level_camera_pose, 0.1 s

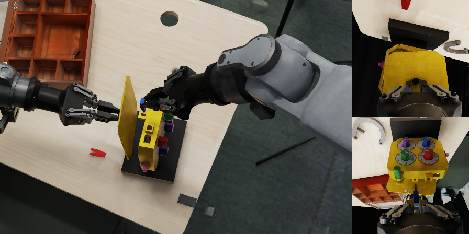R -57 777 356, -70 70 14, -21 -1 -98, 12. L -115 880 373, 95 28 -13, 8 21 98, 14. Camera 1015, 0 92 39, 100 0 0
R486694339430570514479499402012 L471720343595528487508521598014

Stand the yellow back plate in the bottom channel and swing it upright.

R486694339430570514479499402000 L472720342595526484514511598000
